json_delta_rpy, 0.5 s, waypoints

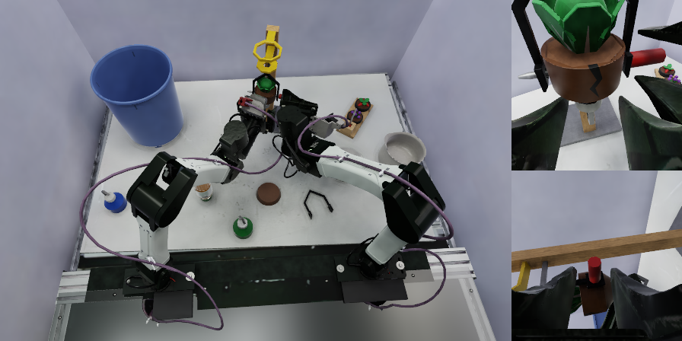R 438 -83 265, 96 -22 -18, -17 5 -98, 41. L 456 -25 221, 87 -47 14, -47 -88 -3, 58. Camera -158 35 957, 47 -2 -88, -5 -100 0

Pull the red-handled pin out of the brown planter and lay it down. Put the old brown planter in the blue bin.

{"right": {"position": {"x": 0.0, "y": 0.0, "z": 0.1}, "grip": 0.39}, "left": {"position": {"x": 0.2, "y": -1.4, "z": 1.6}, "rotation": {"roll": -0.3, "pitch": -0.1, "yaw": -0.3}}}
